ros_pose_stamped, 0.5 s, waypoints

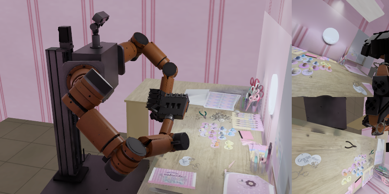R 469 -89 200, -4 59 -81, -71 -59 -39, 44, tips -97 -74 148, -100 -120 152, -75 -137 150, -37 -90 43, -19 -109 34. L 451 -65 200, 83 -55 -9, -14 -37 92, 0, tips -100 87 135, -84 95 131, -44 81 109, -37 91 42, -18 109 34. Base. Camera 581 -1640 856, -15 93 -34, 99 16 0
right_pose: {position: {x: 0.4686, y: -0.0889, z: 0.2000}, orientation: {x: -0.881, y: 0.358, z: 0.137, w: 0.278}}
right_gripper: {position: 0.0444}
right_thumb: {thumb_x: -0.0967, thumb_y: -0.0745, thumb_z: 0.1484}
right_index: {index_x: -0.0996, index_y: -0.1198, index_z: 0.1516}
right_middle: {middle_x: -0.0753, middle_y: -0.1372, middle_z: 0.1497}
right_ring: {ring_x: -0.0368, ring_y: -0.0901, ring_z: 0.0433}
right_little: {little_x: -0.0191, little_y: -0.1090, little_z: 0.0343}
left_pose: {position: {x: 0.4507, y: -0.0646, z: 0.2002}, orientation: {x: 0.706, y: 0.216, z: 0.430, w: 0.519}}
left_gripper: {position: 0.0000}
left_thumb: {thumb_x: -0.0997, thumb_y: 0.0865, thumb_z: 0.1353}
left_index: {index_x: -0.0843, index_y: 0.0946, index_z: 0.1314}
left_middle: {middle_x: -0.0436, middle_y: 0.0808, middle_z: 0.1094}
left_ring: {ring_x: -0.0373, ring_y: 0.0906, ring_z: 0.0416}
left_little: {little_x: -0.0184, little_y: 0.1090, little_z: 0.0342}
base: {forward: 0.0000, left: 0.0000, turn_left: 0.000}

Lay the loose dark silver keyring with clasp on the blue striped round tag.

right_pose: {position: {x: 0.4681, y: -0.0658, z: 0.1844}, orientation: {x: -0.881, y: 0.358, z: 0.137, w: 0.278}}
right_gripper: {position: 0.0434}
right_index: {index_x: -0.0996, index_y: -0.1198, index_z: 0.1517}
right_middle: {middle_x: -0.0749, middle_y: -0.1367, middle_z: 0.1496}
right_ring: {ring_x: -0.0370, ring_y: -0.0903, ring_z: 0.0432}
right_little: {little_x: -0.0193, little_y: -0.1092, little_z: 0.0342}
left_pose: {position: {x: 0.4506, y: -0.0646, z: 0.2000}, orientation: {x: 0.706, y: 0.216, z: 0.431, w: 0.519}}
left_thumb: {thumb_x: -0.1003, thumb_y: 0.0861, thumb_z: 0.1359}
left_index: {index_x: -0.0847, index_y: 0.0953, index_z: 0.1321}
left_middle: {middle_x: -0.0437, middle_y: 0.0809, middle_z: 0.1094}
left_ring: {ring_x: -0.0373, ring_y: 0.0906, ring_z: 0.0415}
left_little: {little_x: -0.0184, little_y: 0.1092, little_z: 0.0347}
